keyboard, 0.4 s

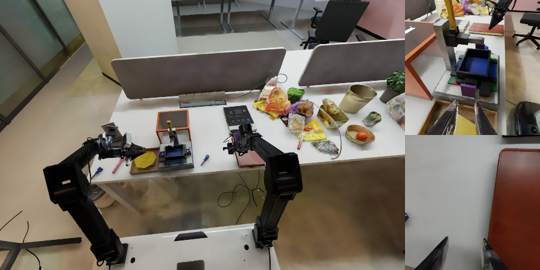R 146 770 526, -27 88 39, 96 21 19, 36. L -328 684 478, 89 35 29, 31 0 -95, 21. Camera 831, -3 77 64, 100 3 0

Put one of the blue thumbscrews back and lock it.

R> a21 f2 s2 k12 e11 l1
